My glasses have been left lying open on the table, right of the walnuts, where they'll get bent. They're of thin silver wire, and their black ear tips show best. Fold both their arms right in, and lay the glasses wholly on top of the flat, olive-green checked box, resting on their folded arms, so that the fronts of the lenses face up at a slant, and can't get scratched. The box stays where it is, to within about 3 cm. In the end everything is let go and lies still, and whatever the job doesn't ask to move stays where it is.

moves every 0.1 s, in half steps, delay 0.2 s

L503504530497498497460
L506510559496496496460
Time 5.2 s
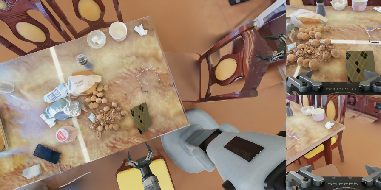C585 R640701325426556537547504588102e732666217 L489735201469559575592499539102e580690086

L512502576497498497460e428536508
L512506573494498497462e374482475
L515508573493498496474
L518514567491498495487
L515512570493498496500e341480521
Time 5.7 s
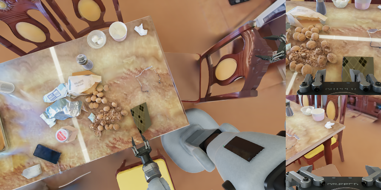C585 R640701325426556537547504588102e732666217 L490738217467564569590498544039e559693087

L512512570493498496500
L509510567494498497500
L508512569494498497500e385516571
L509514570493498496500e391518582
L505512566493496496500
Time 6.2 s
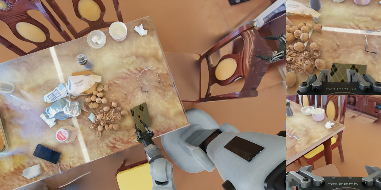C585 R640701325426556537547504588102e732666217 L493741235467569564588497548036e525693097

L505512569493496496500
L505514572494496495500e437528597
L504514568494496497500e448524593
L504516568494496497500
L505516572494496495500
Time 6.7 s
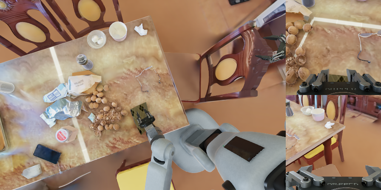C585 R640701325426556537547504588102e732666217 L495744250468574559586497551036e507700118

L502516566493496496500e472520593
L498516565494496497500e476514592
L501520568493494496500
L501522565493494496500
L499522567493496496500e487502586
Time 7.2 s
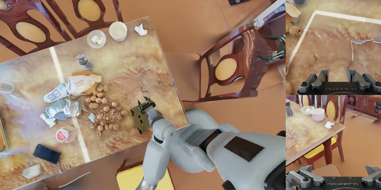C585 R640701325426556537547504588102e732666217 L496749270468579553583497555036e501707144

L496524564493494496500e482490583
L495522560494494497500
L498518536494496497500
L494518524e481478534
L493518526496498499500e473468533
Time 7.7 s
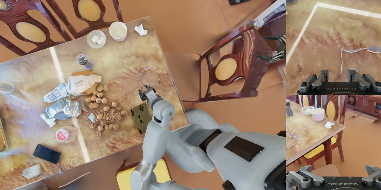C585 R640701325426556537547504588102e732666217 L497753284469583547581497559036e500709163

L490518523
L493516520497498497500
L497514516e483474522
L495508514e473464521
L491506510499498501500
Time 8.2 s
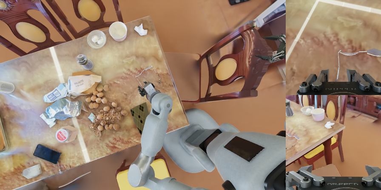C585 R640701325426556537547504588102e732666217 L496757290470584545580497559036e497706170

L495510509
L499508510499498499500e483472519
L498506511e476460521
L490502508
L496504502
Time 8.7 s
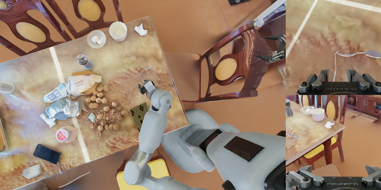C585 R640701325426556537547504588102e732666217 L496759293470585544580497560036e493699174

Le495490506
Le495490506
hold
hold
hold
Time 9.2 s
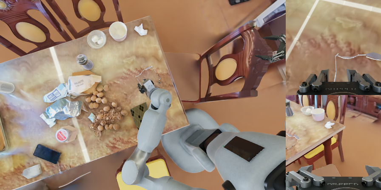C585 R640701325426556537547504588102e732666217 L495759293470585544580497560036e491696176

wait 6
L492518509
L487532515
L484536512497498500500
L489530509e492482517
L492520506e487474515
L489512506499500501489
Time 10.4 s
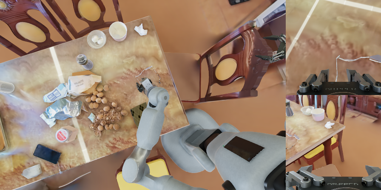C585 R640701325426556537547504588102e732666217 L493766296470585543579497561036e491696177

L493514505499500501489
L497514506500500500492
L497512506
L496512504e493484510
L497512503e492480512
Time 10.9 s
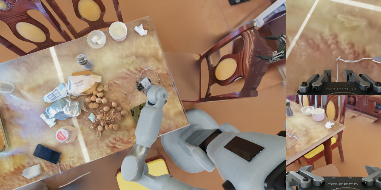C585 R640701325426556537547504588102e732666217 L491768298470585543579497561026e490693180

L493508505
L494506503499500501474
L499504501499500501474
L501500501500500500485
hold
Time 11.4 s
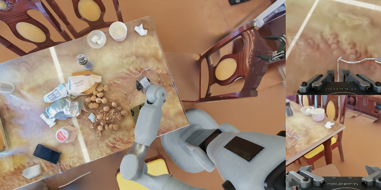C585 R640701325426556537547504588102e732666217 L491771298470585542579497561003e489691181

hold
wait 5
R489498501499498501460 L500490500501502501498
R476496500499496501460 L500480500
R470498500500496503462e508466521 L500474500500502503498
R469498499500496503481e511456521 L502472504502502504498
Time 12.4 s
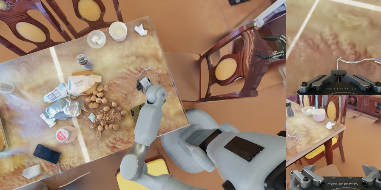C585 R638701325425556536546505588072e732665219 L490769298469585543579498561002e489691181

R473502497497496500492 L503474503
R470496500499496501500 L501476501501504501498e487476499
R470496500499496501500e506470527 L499474501e484472499
R472498499499494501500e506462527 L499474501502502504498
R473502497500494500500 L503478500503504506498
